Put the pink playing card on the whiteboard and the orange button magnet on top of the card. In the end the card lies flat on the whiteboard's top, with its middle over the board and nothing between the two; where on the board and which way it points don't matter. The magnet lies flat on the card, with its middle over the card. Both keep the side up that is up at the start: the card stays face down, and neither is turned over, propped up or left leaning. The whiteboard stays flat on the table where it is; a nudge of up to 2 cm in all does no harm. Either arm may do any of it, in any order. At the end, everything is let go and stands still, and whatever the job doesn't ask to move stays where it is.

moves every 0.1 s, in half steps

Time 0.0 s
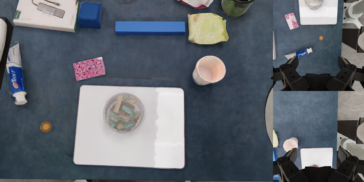C575 R560624281501600498496498400085e552539164 L437625290500600498494498400085e429538174

L511516511500496500483
L519532525500492500483
L532548538500492500487
L534552544500492500500
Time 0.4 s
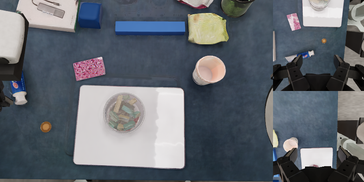C575 R560624281501600498496498400085e552539164 L441632295500600498499498400068e429535181

L530542539502494500500
L530544537500494500500
L532546538500494500500
L532546538500494500500
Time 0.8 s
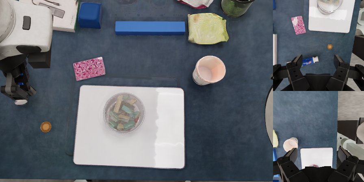C575 R560624281501600498496498400085e552539164 L447641302499600498503498400068e431532194

L532546540502494500500
L530544539502492500500
L530544537500494500500
L530548537500494500500
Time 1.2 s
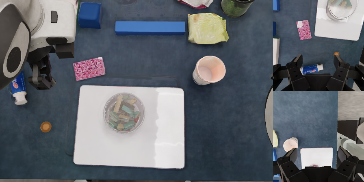C575 R560624281501600498496498400085e552539164 L453650310500600499508499400068e433531208

L530548539500494500500
L528548535500494500500
L528552535500494500500
L526552535502494500500
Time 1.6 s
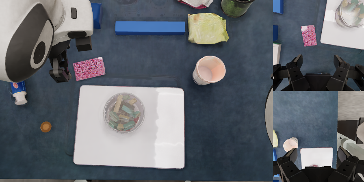C575 R560624281501600498496498400085e552539164 L458659316500600499512499401068e435532220

L524550531500494500500
L524554531500494500500
L522558531500492500500
L521558527502494500500
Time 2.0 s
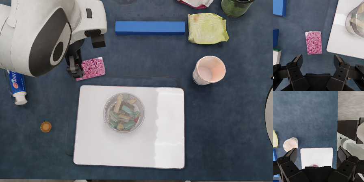C575 R560624281501600498496498400085e552539164 L463672322501600499517499401068e437536235

L517558521500494502500
L511550519502494502500
L511548515500494500500
L509536512
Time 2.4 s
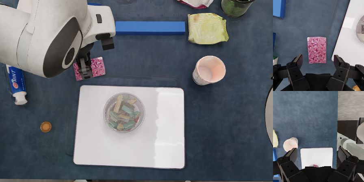C575 R560624281501600498496498400085e552539164 L466681325500600500521499402068e438540245

L504526508500496500500
L502522506
L502526504502496502500
L502524504
